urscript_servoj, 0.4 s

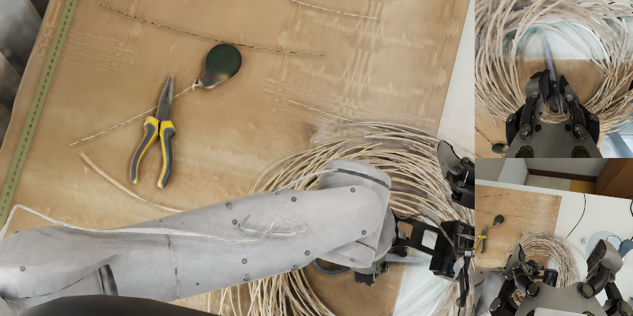R joints -89 -79 92 -127 -76 -4 65, 454 -236 232, 79 14 -59, 18 -98 1, 121. L joints 42 -104 -21 -50 65 -32 -56, 335 -169 18, -1 -33 -95, -100 3 0, 17. Camera 187 -11 1060, 22 6 -97, 25 -97 0
servoj([-1.5513, -1.3741, 1.6024, -2.2109, -1.3296, -0.0638, 1.1308]) # right
rq_move(0) # right
servoj([0.7341, -1.8065, -0.3655, -0.8797, 1.1389, -0.5569, -0.9851]) # left
rq_move(220) # left

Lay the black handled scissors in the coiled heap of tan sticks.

servoj([0.7344, -1.8139, -0.3584, -0.8593, 1.1478, -0.5582, -0.9679]) # left
rq_move(251) # left
